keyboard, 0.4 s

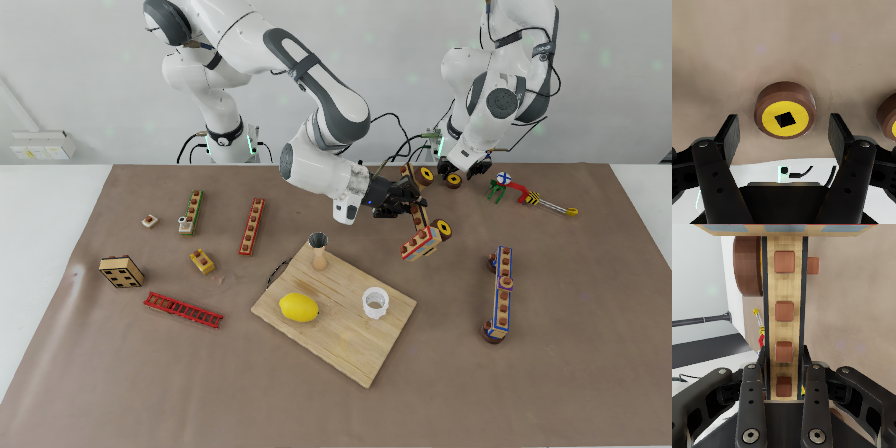R 199 724 581, 86 50 7, -50 86 -3, 32. L 366 860 805, 0 97 26, -100 0 1, 70. Camera 897, 0 81 59, 100 -1 0

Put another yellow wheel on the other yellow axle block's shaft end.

R> x32
